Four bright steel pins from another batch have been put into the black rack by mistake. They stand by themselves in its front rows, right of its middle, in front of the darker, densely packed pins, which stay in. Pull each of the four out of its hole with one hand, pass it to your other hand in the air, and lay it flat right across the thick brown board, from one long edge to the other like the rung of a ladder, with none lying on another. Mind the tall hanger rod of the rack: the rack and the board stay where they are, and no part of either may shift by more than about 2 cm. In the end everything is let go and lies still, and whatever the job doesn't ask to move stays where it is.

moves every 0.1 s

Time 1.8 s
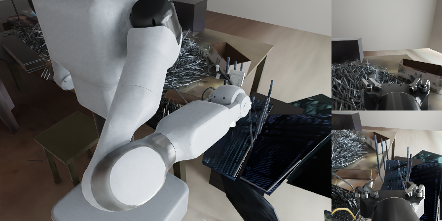C539 R564637436527557578594500466088e482584311 L513637586568526569571499430088e396631473

R496500502500497500460 L489501489500504502460
R492500504500495500460 L479502479500508505460
R493500503500495499460 L476503481500507506460
R493500503501495499464 L477501479500507505460
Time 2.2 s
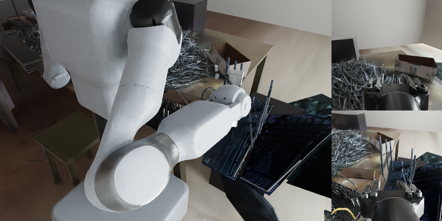C539 R561636437523556580596500472041e484583310 L507638579572530562564503423040e385628472

R492501503500495500476e512489494 L475502475499509505469e455480502
R492502503500495500488e514488493 L472503475499510506482e451475504
R495501502500497500500 L481501484500506505495
R495501501500497500500 L482501483500506504500
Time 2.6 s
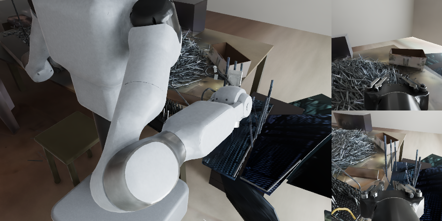C539 R559636438519555581597500478023e487580308 L498639570577536553555506416016e370620473

R492500503500495500500 L478503477500509505500
R492501503500495500500 L471503476500509506500e458467502
R496501502500497500500 L481502483500506504500e470474504
R495501502500496500500 L482502483500506505500
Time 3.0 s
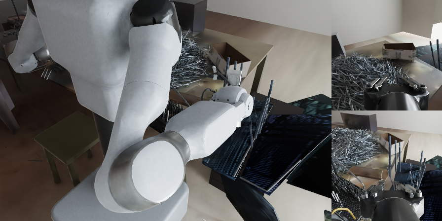C539 R556636440514555582599500483023e489579308 L489640562580542544544509411016e357610473

R492500503500495500500 L478502477500508505500
R492500503500495500500 L472502475500509506500
R495500502500497500500 L481503483499506505500e477472501
R495501502500497499500 L482502483500507505500e479470503
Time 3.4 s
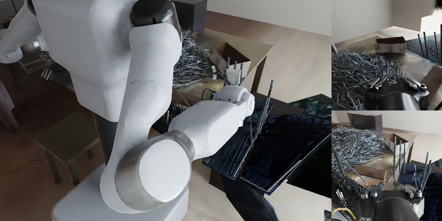C539 R554636441510555583599500489023e492578307 L481640553581548535534511407016e347599473

R493501503500495499500 L478502476500509505500
R492501503500494500500 L474504473499510506500
R495501502500496500500 L482503482500506504500
R495500502501497500500 L484503482500506505500
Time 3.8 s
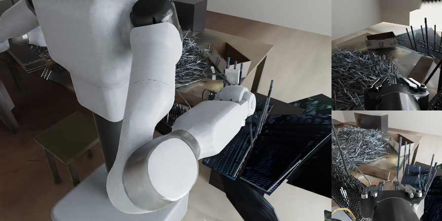C539 R551636442505554584600499495023e494578307 L472642544581553525522513403016e340588471

R493500503501495500500 L483505472499510506500
R492501504500494500500 L481504470500511507500
R492500504500495499500 L483506468500511508500
R491499505501494499500 L487506466500512508500
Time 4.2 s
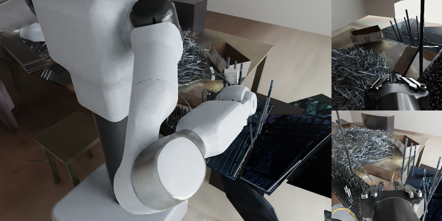C539 R548636443498554584600499503023e497577307 L465644532578562512505514401016e335579470

R491500504501494500500 L490505469499511506500
R493501504500495500500 L494506468499511506500
R492500504500495499500 L497508466500512507500
R492499504500495499500 L500507467499511507500
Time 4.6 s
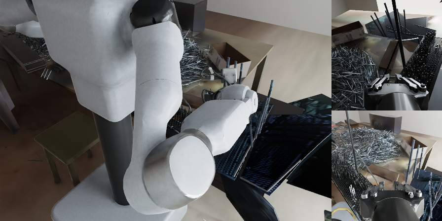C539 R544636445493553584599498510023e501577307 L463647519573569500488513402016e334573473

R491499504501494500500 L504508467499511507500
R491499505501494500500 L507509465499512507500
R493501504500495500500 L509509466499512507500
R492500504500495499500 L512509468500511506500
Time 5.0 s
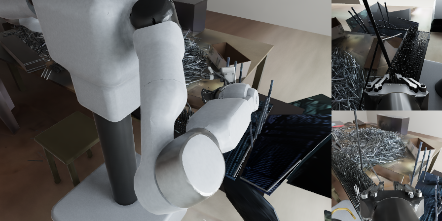C539 R541636447486553584598498517023e505577307 L466651505564576488471509405016e336567484

R492500504501495499500 L515509467500511506500
R492500504501494500500 L516509466499511506500
R496500502500496500500 L511505480500507504500
R496500502500497500500 L516503480500507503500
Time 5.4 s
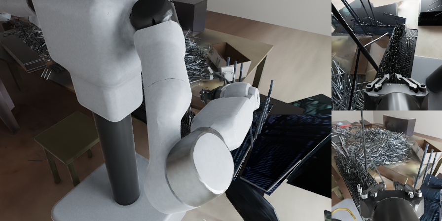C539 R538636448481552583597497524023e509577308 L470655495555581480459506409016e343569495

R493499503500496500500 L518506475500508504500
R493499504501495499500 L523504472499508503500
R495500503501496499500 L518503479499507502500
R496501502500497500500 L515502484499506502500e518519512
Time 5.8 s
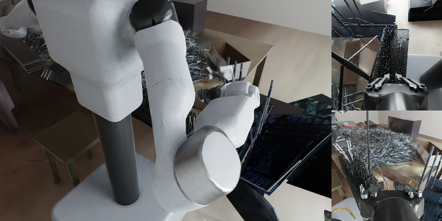C539 R536636449477552582596497529023e511577308 L477657485549583474449503414016e350585497

R496500502500497500500 L510504488500504502500e516513512
R496500502 L509503489500503502500
R496500502500498500500 L506503490499503502500
R497499502 L506502493500503501500
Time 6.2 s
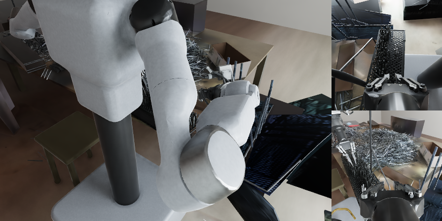C539 R534636450475552582595497531023e513577308 L480658481545584471445501417016e356587502

R498499501500498500500 L504502495
R498500501 L503502496500501502500e512475528
R498500501500498500500 L502502496500502502500e514473530
R498500501 L501503499502503502500
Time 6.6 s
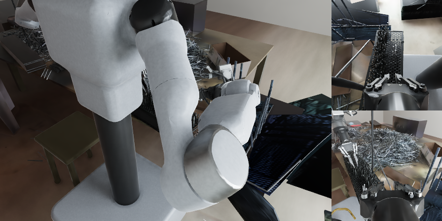C539 R533636450473552581594497533023e515577309 L481659479543585470443500418016e360580511

L502502497
L502501498
Le505494507
Le504495505
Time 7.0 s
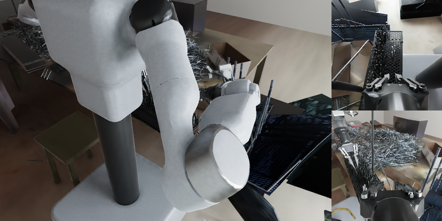C539 R533636450473552581594497534023e515577309 L482659478543585470442500418016e362578514

hold
hold
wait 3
L503501497503507500500
L507501494507515500500
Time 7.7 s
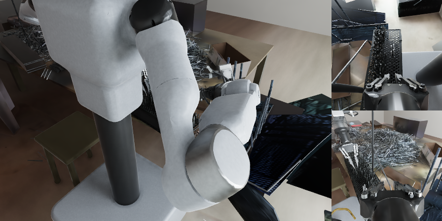C539 R533636450473552581594497534023e515577309 L482660477540587470436503423016e365578516

L511500493508518500500
L511500493508517500500
L511501493508517501500
L511501492507518501500
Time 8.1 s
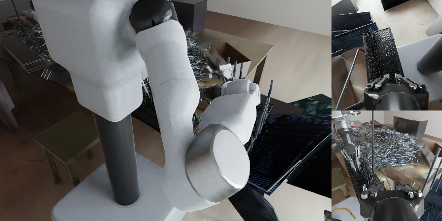C539 R533636450473552581594497534023e515577309 L486660474532590471419510442016e376582522

L511502493507518501500
L510503494508517502500
L511502492508517502500
L512502492508517503500
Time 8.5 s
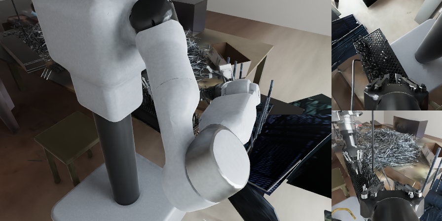C539 R533636450473552581594497534023e515577309 L490662471522594475407513466016e392582528

L511503493508517504500
L512503493507518504500
L512504493507517504500
L512505494508517505500
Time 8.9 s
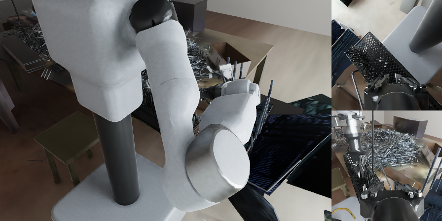C539 R533636450473552581594497534023e515577309 L494663468510598481401509492016e411581532

L511504493507516506500
L510504495506513505500
L509504497505510504500e541480503
L504502499503505502500e527479504
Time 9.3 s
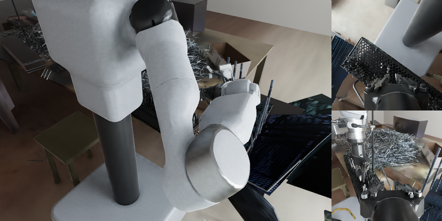C539 R533636450473552581594497534023e515577309 L497665465501599486400503509016e428577532

L505501502504504502500
L504502499504506504500
L506502496504507504500
L506503498504507504500e532481496
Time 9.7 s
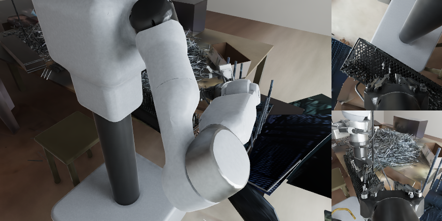C539 R533636450473552581594497534023e515577309 L499665464495599491402497517016e437573532

L505502498503506503500e527478498
L504501503502503501500
L501501502
hold
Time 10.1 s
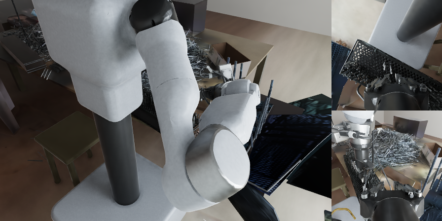C539 R533636450473552581594497534023e516577309 L500666464493600493402495521016e443569531

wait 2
R496501501501497500500 L500507500
R492502502501494501500 L501514499
R493504501500494501500 L499518498
R493504501500494501500 L499517497e506502497
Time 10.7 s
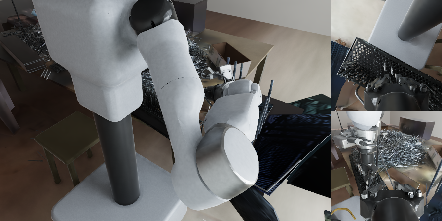C539 R530636451466551579591498541023e520578310 L500671464494600493402495521016e444570530

R493504501500494501500 L499510498500500500484e506497499
R493504502501494501500 L500503500501500500484
R493503502501494501500 L502485501501500500492
R493503501500495501500 L502470502
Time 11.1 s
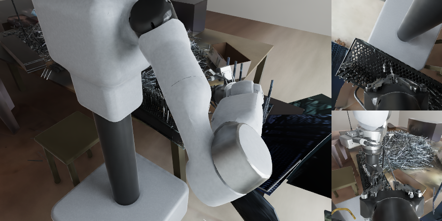C539 R527638451458549576587498549023e526578312 L500669464493600494402494521003e445568530

R496502501500497501500 L503475502
R496502501500497501500 L503475502
R495503501500496501500 L502468502e502469504
R495502501500496501500 L504466503e503464504
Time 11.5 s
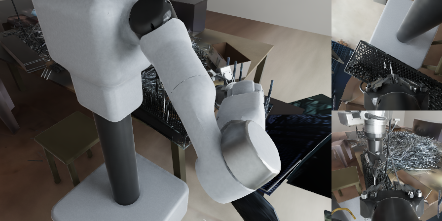C539 R525638452453549574584500554023e529578314 L501658465493600493402494520003e445559532

R496502501500496501500 L504467505
R495502501501496501500 L503466503
R496503501501496500500 L504467503e499466501
R494503501500495501500 L504473501496499494497e482472506
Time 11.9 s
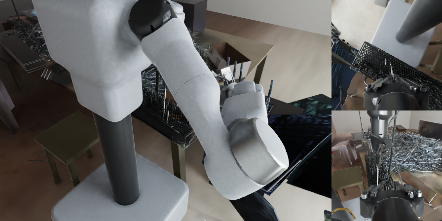C539 R522639452448547571581500559023e533578316 L502645466495600492402496520003e444548533

R493503501500495501500 L504478501493499489497
R496502501500497500500 L499488499495499493497
R496503501500496501500 L500492496494499491497
R494503501500494501500 L501493494491499488497e458505508
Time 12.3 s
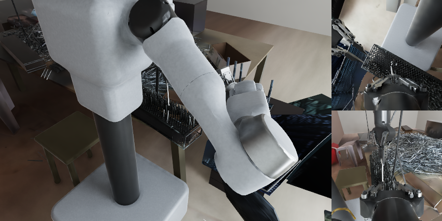C539 R520640452443547567576501564023e538579318 L504639465510598483403513518003e430547536

R493504502500494501500 L499492495490498487497e450508507
R492503502501494501500 L498493495490499487497
R493503501501495501500 L498493495490499488497
R495503501500496501500 L499494495492498490497
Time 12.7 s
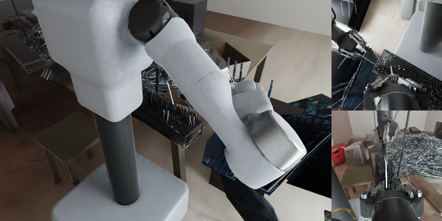C539 R516641453437545563571502570023e543579322 L504636464528591470406533513003e411551538

R496502501500496501500 L499495496494499492497
R496502502500496501500 L499495495493499492497
R495503502500496501500 L500495497493499491497
R495502501501496500500 L499496497493499491497
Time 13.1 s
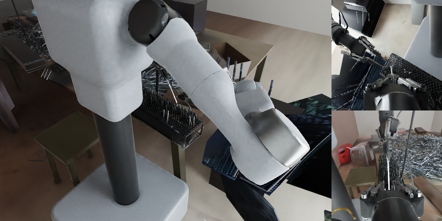C539 R514642454432544559566503575023e546581325 L505634463540583462412546508003e399554536

R498501500 L499498497496499495497
L498501498
hold
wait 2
R492499507
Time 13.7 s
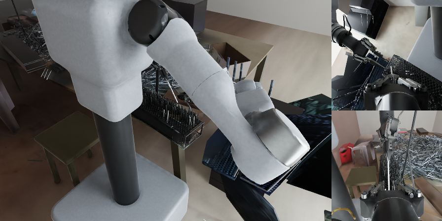C539 R514643454432544558566502575023e547582325 L505634462543581460413549506003e395556535

R484498514
R480495517
R482495515500501501500
R489496509500501501478
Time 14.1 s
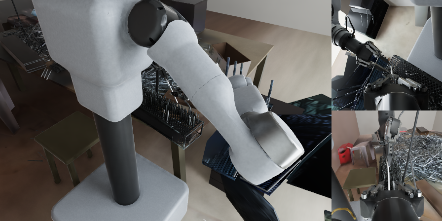C539 R508642459432545558566503575018e547586328 L505634462543581460413549506003e395556535

R495497503501500501478
R499499502501500500488
hold
hold
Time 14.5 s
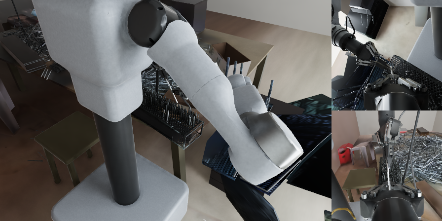C539 R507642460432544558566502575003e547586328 L505634462542581460413549506003e395556535

hold
L500500500500500500514
L500500500500500500513
L500499500500500500510
hold
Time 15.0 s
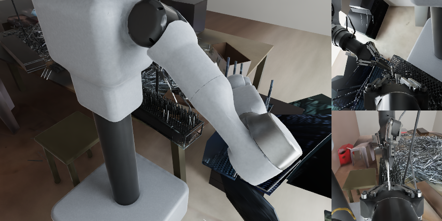C539 R507641460432544559566502575003e547587328 L505634462542581460413549506015e394556535

hold
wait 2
R506499514495505500498 L497495503
R511499528490510500498 L493491506501500501500
R507497522494507500498 L495492505
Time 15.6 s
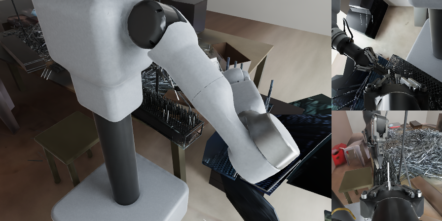C539 R510641466437549560572509569003e548590332 L503632463542582461412548506015e393554535

R506497522494507499498 L497500502502501503500
R510500529490511499498 L495507502503501505500
R507496524494507500498 L497505501503501504500
R507497523494507500498 L498509500503501504500
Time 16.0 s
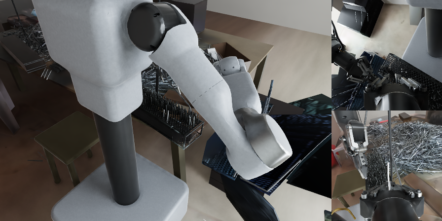C539 R513641476445556561580515558003e550596339 L502633464537586464410543509015e397553536

R512500529490511500498e513514529 L500514499504501505500
R507497524493507500498e517503524 L499512499503500505500
R507500523493507499498 L499512499503501505500
R513505528489511498498 L499515500504501506500
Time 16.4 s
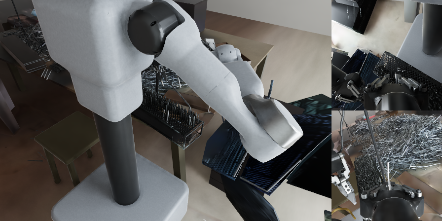C539 R515640487452562562587523544003e561593351 L501638464530590468407535512015e405553537

R513506517491507497498e546452531 L500511500503501504500
R512508519491508497498e535460538 L500512499503501504500
R513511527488512498498 L499516500505500506500
R515512531487512497498 L499519498505501507500
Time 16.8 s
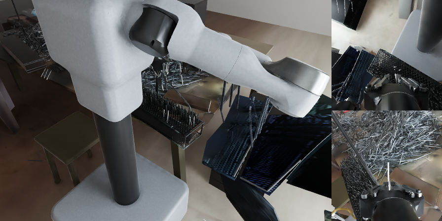C539 R519644497462573557593528526003e577577369 L501644463523593473405528514015e414554538

R511514531488512498498 L499519498505502507500
R510518530488513498498 L499519499505501507500
R507523528487512499498e504496554 L499518499505501507500
R506514517493507499498 L499511500503501504500
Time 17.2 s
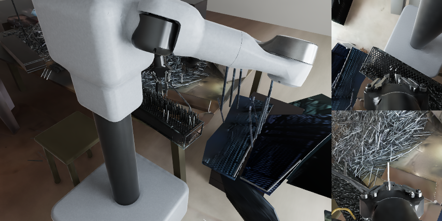C539 R521650508472582549595529506003e581573391 L501651463514597479403518517015e426554537

R507516515494508498498 L499511500503501504500
R504526518490511499498e496500541 L498515500504500506500
R500520515492507500498e498492537 L500512499503500504500
R506522513493507498498 L499512499503501504500
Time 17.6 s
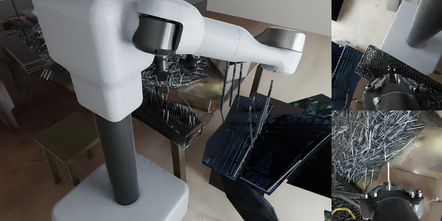C539 R522658514478588543596528491003e580573405 L501655463508598483402511518015e433555536

R504529515491510498498 L498514499503501505500
R497529513492509500498 L499513498503501505500
R500530511492508500498e491498532 L499512500503500505500
R500533508492508499498e490496533 L499512499503500504500
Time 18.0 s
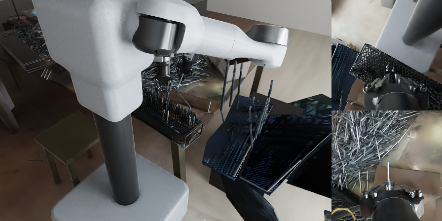C539 R520670519483592535594526476003e576575417 L501660462502599488402504519015e440556534

R502529510493507498498 L498511499503500504500
R501523506495506499498 L498509499502501504500
R501519505496505499498 L499508500502501503500
R500517503496504500498e493498516 L499507500e506508497
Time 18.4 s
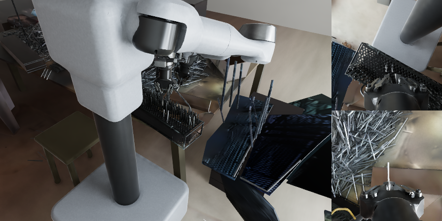C539 R519679522486595529592523468003e572577426 L500663462498600491402499520015e446557532

R500514503497504500498e494494516 L499507499501500502500e504509497
R504510504497503499498 L499505498
R502509503498502499498 L500504499501500502500
R502508502499502499498 L499503500
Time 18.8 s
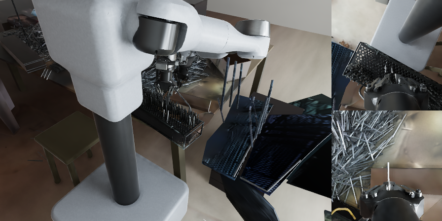C539 R519682523488596527590522463003e569575431 L500664462495600492402497520015e447559531

R501508500498502500498 L499504499
R500508500e496494510 L499504500501500501500
R501507501498502500498e496492510 L499504499
R503505502 L499503500500501501500
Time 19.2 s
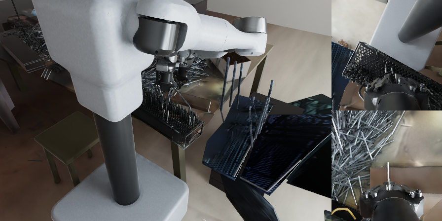C539 R518685524488596525590522461003e568574434 L500665462495600493402496520015e449559531

R503503502 L499502500
R502502500
R501502499 L498501499
L498501499
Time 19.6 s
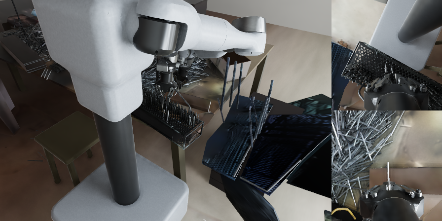C539 R518685524488596525589521461003e568575434 L500666462494600493402496521015e449559530

hold
hold
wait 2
R501508499 L499508499
R502516499 L499515498
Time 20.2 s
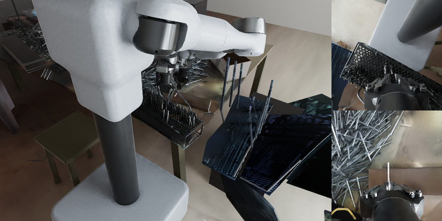C539 R519687524488596525589521461003e567575434 L500668462494600493402495521015e449560530

R501521497 L499518498
R501519498 L499517499
R500511499500499500514 L500510500501499500484
R500503500500499500514 L501503501501499500484e499507499
